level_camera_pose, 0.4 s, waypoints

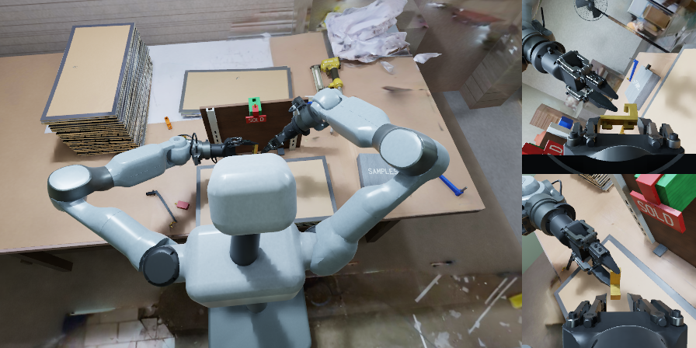R 2 951 613, -65 75 -8, 46 48 75, 32. L -35 963 623, 97 20 13, -11 87 -49, 54. Camera 1215, -1 88 47, 100 1 0
R501738403435575492546548575032 L491741406597520513489587451054

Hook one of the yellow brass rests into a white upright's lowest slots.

R494744402437577493547546575032 L491741406597520513489587451013
